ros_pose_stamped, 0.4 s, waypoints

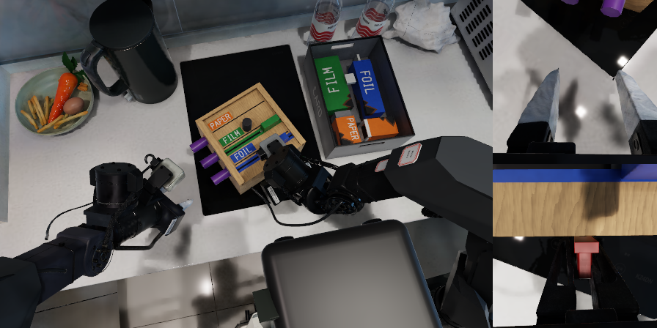R 322 -72 61, 48 16 -86, 33 -94 1, 8. L 322 144 107, 34 -47 -82, -80 -59 1, 41. Camera 162 40 743, 29 -7 -96, -24 -97 0
right_pose: {position: {x: 0.3221, y: -0.0720, z: 0.0613}, orientation: {x: -0.950, y: -0.164, z: -0.261, w: 0.039}}
right_gripper: {position: 0.0082}
left_pose: {position: {x: 0.3225, y: 0.1436, z: 0.1070}, orientation: {x: 0.851, y: -0.428, z: 0.269, w: 0.139}}
left_gripper: {position: 0.0413}

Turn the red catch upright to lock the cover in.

right_pose: {position: {x: 0.3211, y: -0.0712, z: 0.0605}, orientation: {x: -0.950, y: -0.166, z: -0.260, w: 0.041}}
right_gripper: {position: 0.0298}
left_pose: {position: {x: 0.3225, y: 0.1435, z: 0.1071}, orientation: {x: 0.851, y: -0.428, z: 0.269, w: 0.139}}
left_gripper: {position: 0.0421}
